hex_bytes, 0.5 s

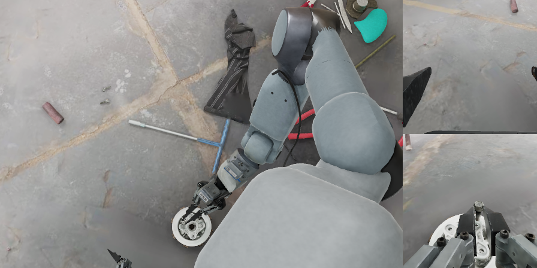R -41 1356 90, -66 45 -60, -68 0 74, 11. L -258 1219 -23, -58 58 58, 70 -1 71, 101. Camera 1453, 0 97 24, 100 0 0

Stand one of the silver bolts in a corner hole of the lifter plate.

7B67CF8AE7E285B7A3FFF800800800800800800000
